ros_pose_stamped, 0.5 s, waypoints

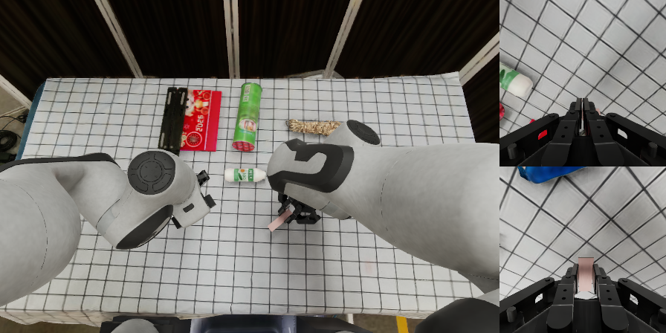R 337 -101 53, -29 32 -90, -75 -66 1, 17. L 377 149 89, 19 3 -98, -58 81 -9, 2. Camera 166 -13 844, 35 2 -94, 5 -100 0
right_pose: {position: {x: 0.3372, y: -0.1008, z: 0.0534}, orientation: {x: -0.890, y: 0.401, z: 0.200, w: 0.087}}
right_gripper: {position: 0.0170}
left_pose: {position: {x: 0.3769, y: 0.1494, z: 0.0893}, orientation: {x: -0.308, y: 0.946, z: -0.018, w: 0.097}}
left_gripper: {position: 0.0023}

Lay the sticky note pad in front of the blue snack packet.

right_pose: {position: {x: 0.3291, y: -0.1691, z: 0.0554}, orientation: {x: -0.893, y: 0.394, z: 0.201, w: 0.086}}
right_gripper: {position: 0.0002}
left_pose: {position: {x: 0.4128, y: 0.1335, z: 0.0686}, orientation: {x: -0.337, y: 0.909, z: 0.073, w: 0.235}}
left_gripper: {position: 0.0002}
